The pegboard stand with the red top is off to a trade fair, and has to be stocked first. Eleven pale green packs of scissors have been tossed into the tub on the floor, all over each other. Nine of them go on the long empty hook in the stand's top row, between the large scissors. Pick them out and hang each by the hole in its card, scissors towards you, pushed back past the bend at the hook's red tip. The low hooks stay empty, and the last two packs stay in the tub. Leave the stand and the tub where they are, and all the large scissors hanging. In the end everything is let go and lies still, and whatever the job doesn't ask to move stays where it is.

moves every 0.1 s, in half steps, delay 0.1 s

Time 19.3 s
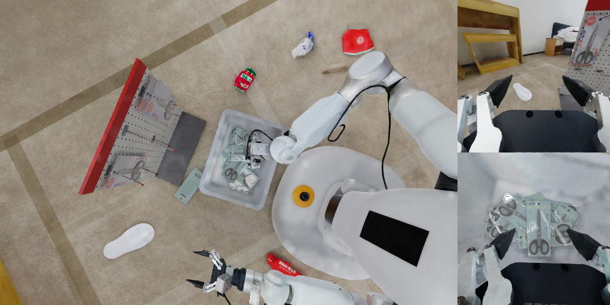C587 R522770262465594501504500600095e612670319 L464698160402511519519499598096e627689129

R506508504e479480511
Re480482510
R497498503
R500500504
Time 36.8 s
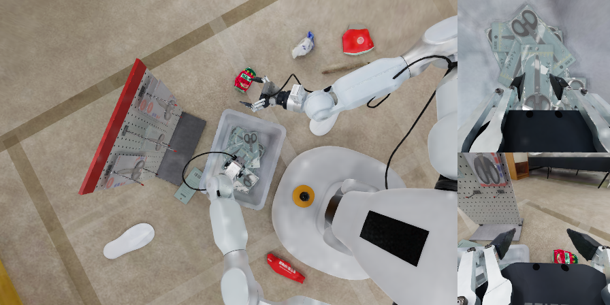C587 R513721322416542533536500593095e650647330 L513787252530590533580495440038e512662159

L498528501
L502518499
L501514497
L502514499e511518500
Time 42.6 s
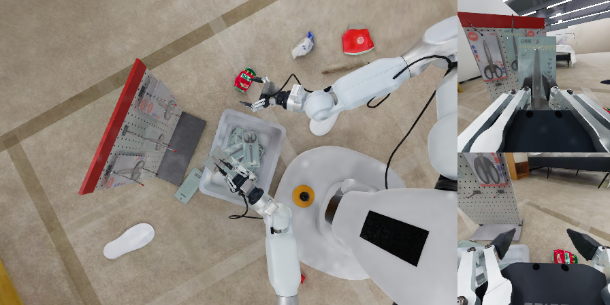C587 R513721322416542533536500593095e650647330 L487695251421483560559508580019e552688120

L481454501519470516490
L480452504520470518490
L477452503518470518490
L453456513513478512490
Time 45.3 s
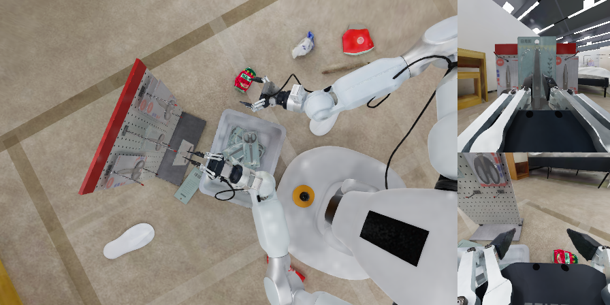C587 R513721322416542533536500593095e650647330 L463679256414463535537501593019e549694144

L490502502e484492504
L488504503e483492505
L489506505
L491510504
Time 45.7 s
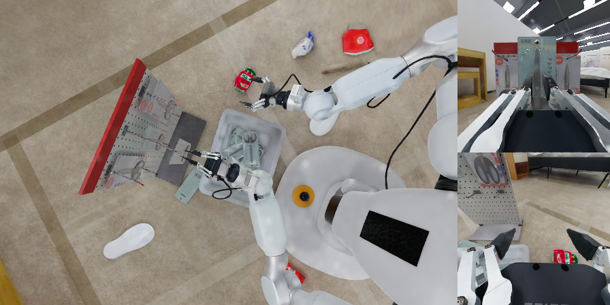C587 R513721322416542533536500593095e650647330 L461679257414463534536501593019e547694145

L490508506
L492504506
L496502502
hold
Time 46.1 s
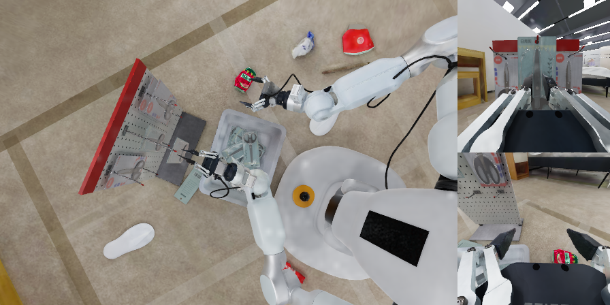C587 R513721322416542533536500593095e650647330 L459680258414463535537501593019e546693147

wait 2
L490502506
L479504511
L461502516
L449502517
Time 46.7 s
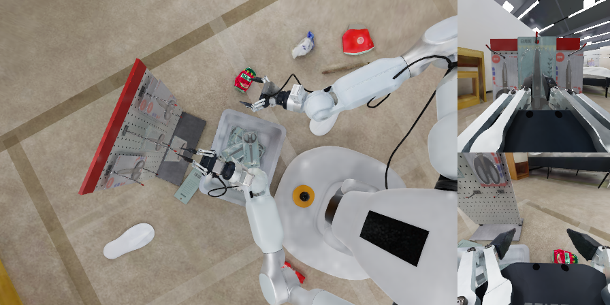C587 R513721322416542533536500593095e650647330 L456681260414463535537501593019e544693150

L437500521
L430502524
L452500515
L466502507
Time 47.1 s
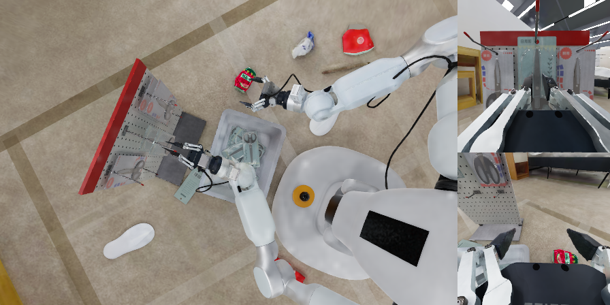C587 R513721322416542533536500593095e650647330 L444680264414463535537501593019e540690156

L470504510e477484518
L477500507500498500514e479486513
L493498503499500503514
L503504503500502500512
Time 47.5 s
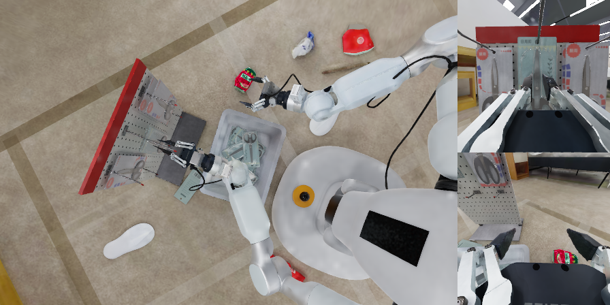C587 R513721322416542533536500593095e650647330 L440680265414463534536501593027e537688159

L502504499500500500505
hold
hold
hold
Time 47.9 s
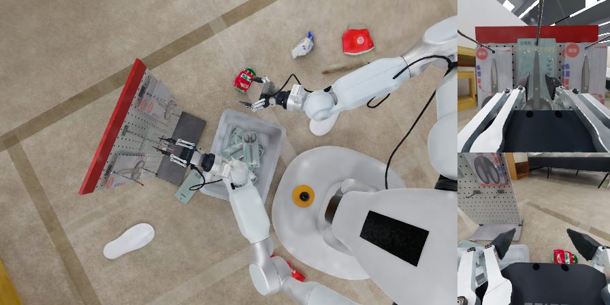C587 R513721322416542533536500593095e650647330 L440681265414463534537501593031e537689158

hold
R502504495501494497500 L519506492500500500540
R503506492502488495500 L537510485500500500540
R506508493503484490500 L556514479500500500540
R506508493504480490500 L566514477500500500537
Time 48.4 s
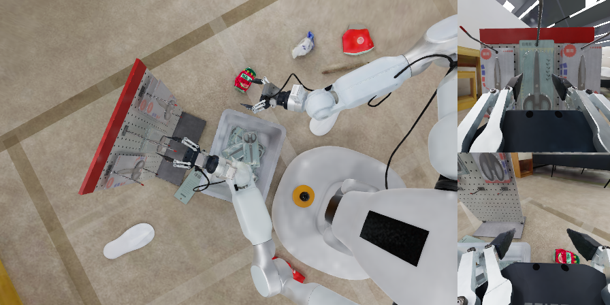C587 R514722319415546524527498596095e651644331 L448682262414462534536501593075e540690154

R507506495505480491500 L568514476499502498526
R509508496504480490500 L563518468498502496515
R508508494504480490500 L556518458500500494505
R507508495504480490500 L556520453499500492500
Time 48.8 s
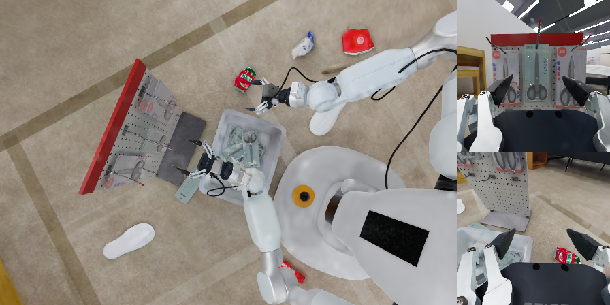C587 R515724316415552512511495599095e652640332 L460687255413465534536501593095e545693145

R506506500503488492500 L540512471
R504504500504488494500 L519514462499502492500
R507508491503480492500 L505520444497500486500
R508510493504478490500 L504528429493500483500
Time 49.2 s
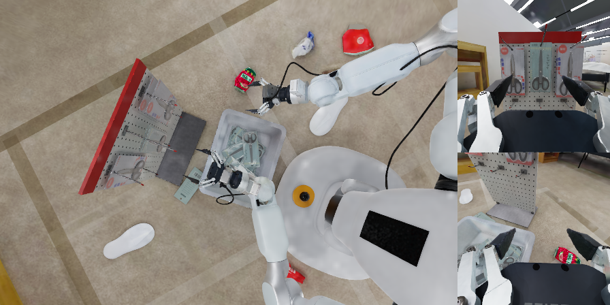C587 R516726314417555504500494600095e652637333 L463691247411472535536501593095e548692136

R505504502505488491500 L505512455495500489500
R504502500504488494500 L498512453497500488500
R505506491503482492500 L494518442498500484500
R507510495504480490500 L490524428493500483500
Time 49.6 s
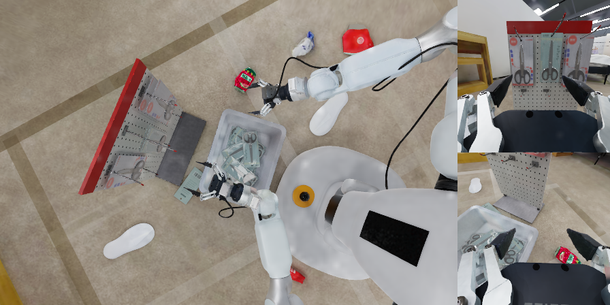C587 R518728312421561495488492599095e652635333 L463696236408483536536500593095e550689124

R502504499503486492500 L496512454495500489500e517484452
R503504501501486493500 L496512452497500488500e519484456
R506508493503482492500 L494520442495500483500
R507510495504482490500 L489522427493500483500
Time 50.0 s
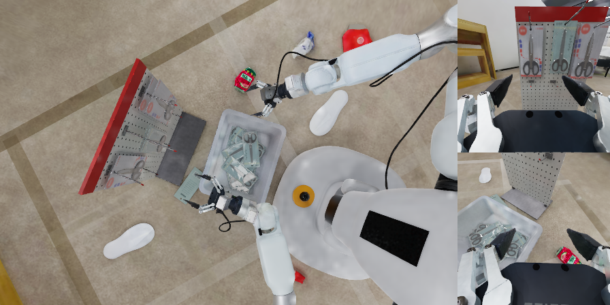C587 R519729310426565487475491596095e651635334 L461701224407494537537500593095e552684113

R503506497501486493500 L496510452497500488500
R500504496502486495500 L496514452497500488500
R503510492503482492500 L494518444496500484500
R504510488503480490500 L490522428493500483500
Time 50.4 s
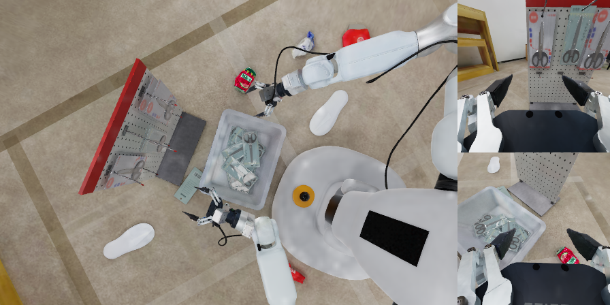C587 R520731307433571477460492591095e649636334 L460706211407507537537499593095e553677102

R500506494504486494500 L494510455495500489500e513472462
R500506494504486494500 L494512455495500489500e514472466
R505512485503482492500 L494522444496500484500
R503512486503480492500 L488522429491500484500
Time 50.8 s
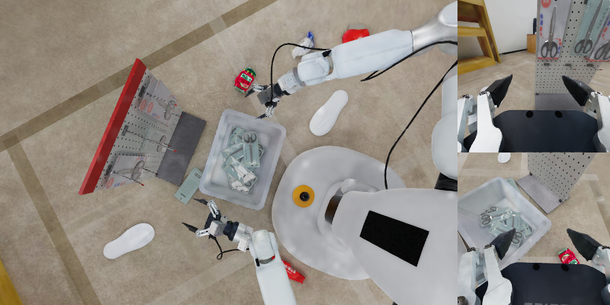C587 R521733304440575471449492586095e646638334 L458711200409518536537499593095e554669094

R501508491501486493500 L494512453494500490500
R501510491502486495500 L494512453495500489500
R503514486504482494500 L494522444495500483500
R503516481503480492500 L488522429491500484500
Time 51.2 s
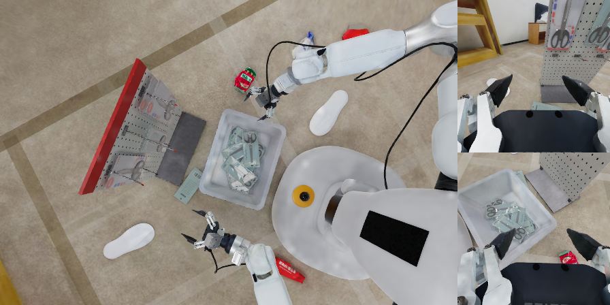C587 R523736301448578466438493578095e643640334 L457715189411529535536499593095e554659087

R499510487502486495500 L494512455495500489500
R500514485504484494500 L496516452495500489500
R504520479505478491500 L495520446494502485500
R501520476503478492500 L489520435491500484500e507450475
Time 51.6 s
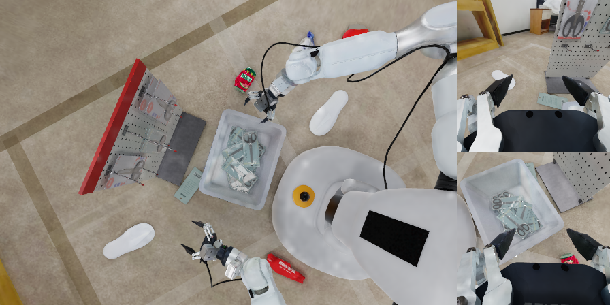C587 R524740297458582461427495569095e637644334 L456720178415540534537499593095e555650082

R501526471506472493500e465532493 L491508463494500492500e507476486
R506534463507466491500 L495500487
R502540452507466491500
R502544452508464493500
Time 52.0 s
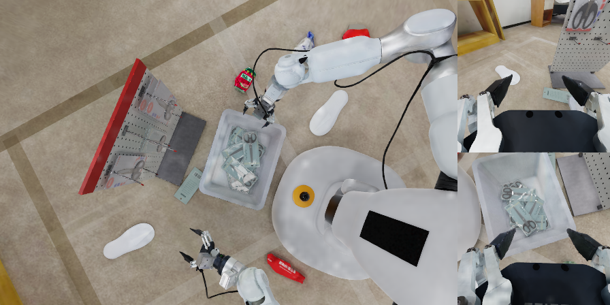C587 R526747290473587458413497549095e629650332 L455720175416542533537500593095e555646080

R503546445508464494500
R504550446509466496500
R501532461506478498500
R502534462505478496500
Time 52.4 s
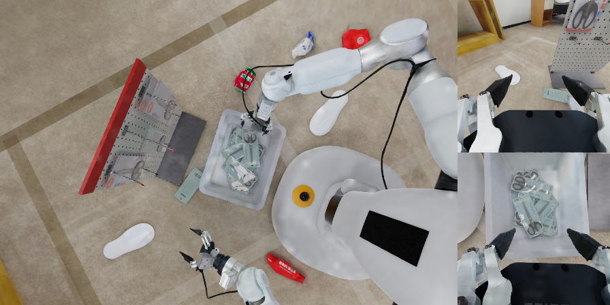C587 R527755281484590459405497530095e619655330 L455720175416542534537500593095e555646080

R503542460509472496500
R503534460506478498500
R504532462504478498500
R503534471506478498500
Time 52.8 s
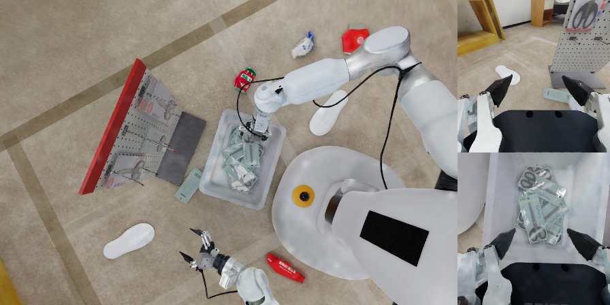C587 R528762275491592461401497515095e613658327 L455720175416542534537500593095e555646080

R503534464506478498500
R500522474504486498500
R501518480504488498500
R500516485504490498500
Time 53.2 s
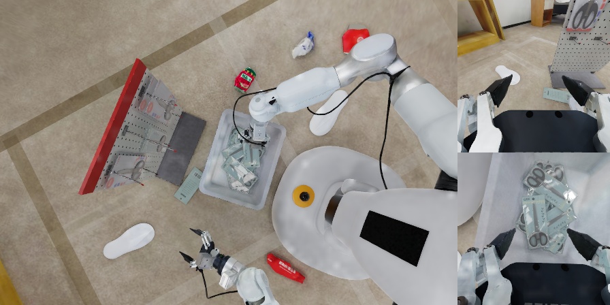C587 R528768269498593463400499503095e607661324 L455720175416542534537500593095e555646080

R500514485504490498500
R502512488502492499500
R500510489502492499500
R501512491502492499500
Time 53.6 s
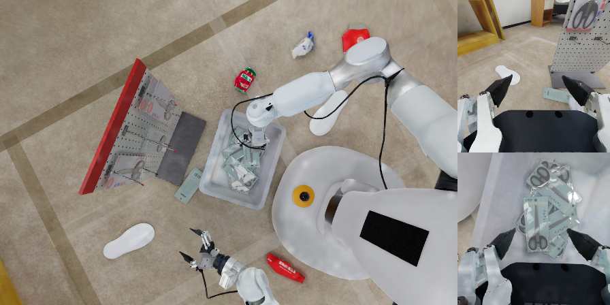C587 R529770267500594465400499498095e604662323 L455720175416542534537500593095e555646080

R500510489502492499500
R501510493502494499500
R500506496
hold
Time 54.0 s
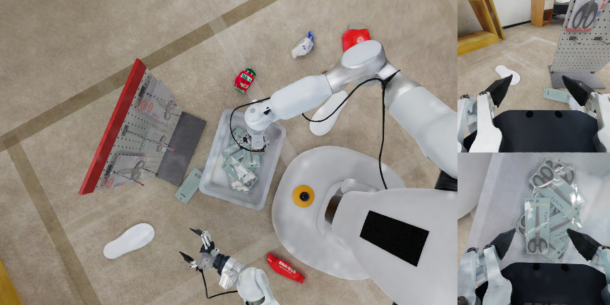C587 R529772265502594465400500494095e602663322 L455720175416542534537500593095e555646080

hold
hold
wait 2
R499522498497500499460
R503544497494500496460
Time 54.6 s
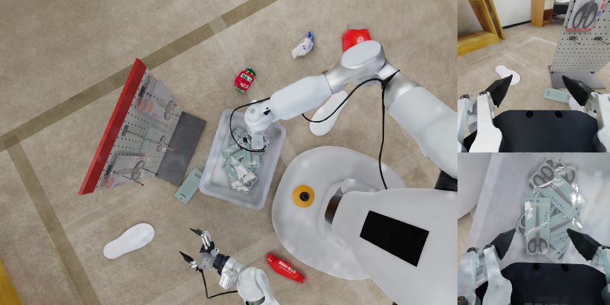C587 R528773265502594465400499493088e601664321 L455720175416542534537500593095e555646080

R509566496493500494460
R510576494493500494467
R508556494496502495479
R507542497498502496488
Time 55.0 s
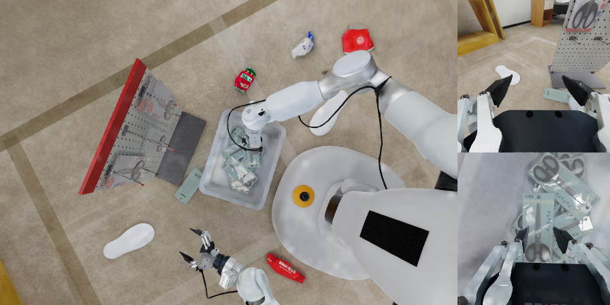C587 R529785264505592461400502493037e598669316 L455720175416542534537500593095e555646080

R503538497
R505532496
R506522498
R504512498
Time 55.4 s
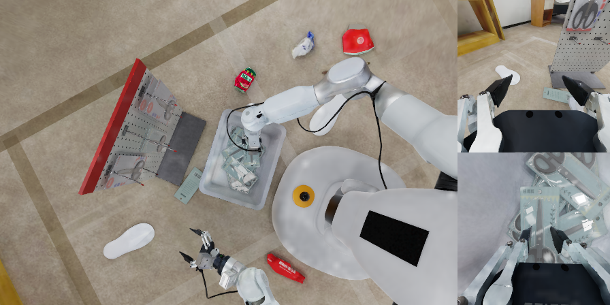C587 R529790264505592461400502493035e597671313 L455720175416542534537500593095e555646080

R504510498
R504510500500500500472
R504508500500502500472
R507508501502502499480
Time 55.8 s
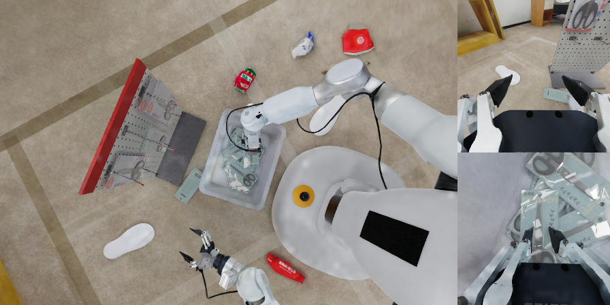C587 R529790263505592460400502493019e596672313 L455720175416542534537500593095e555646080

R507508501502502499490
R508508503502500499490
R508508503500500500490
R508494503
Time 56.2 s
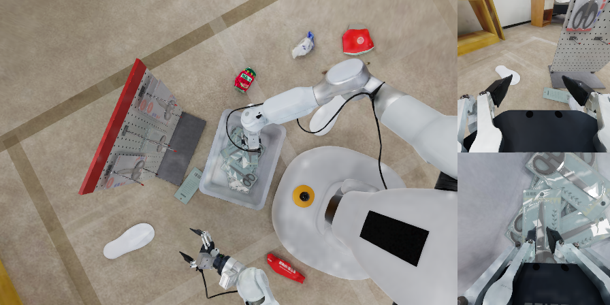C587 R529790263504592460400502493019e597671314 L455720175416542534537500593095e555646080

R508482503
R506458504
R499440503
R493434503
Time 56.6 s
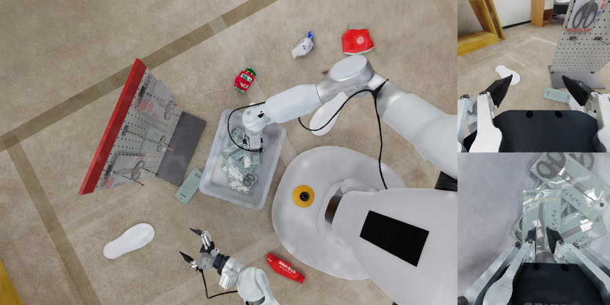C587 R530783264505592461400502493019e599669317 L455720175416542534537500593095e555646080

R496440502
R498464501
R498486501e507502501
Re506508498
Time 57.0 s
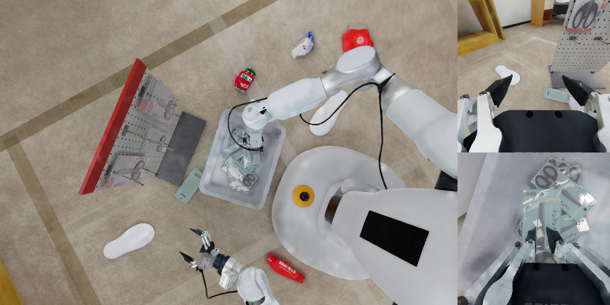C587 R529776264505592461400502493019e601666319 L455720175416542534537500593095e555646080

hold
hold
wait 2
R497472499492508501490
R492446501484516502490
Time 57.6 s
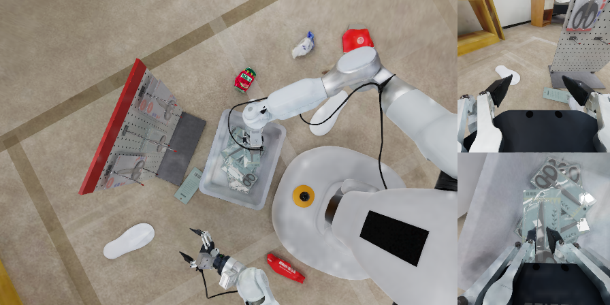C587 R530775263504591458400502494019e603666320 L455720175416542534537500593095e555646080

R482430509479522506490
R480426508478526509490
R475432502477530512490
R472442501477530514490
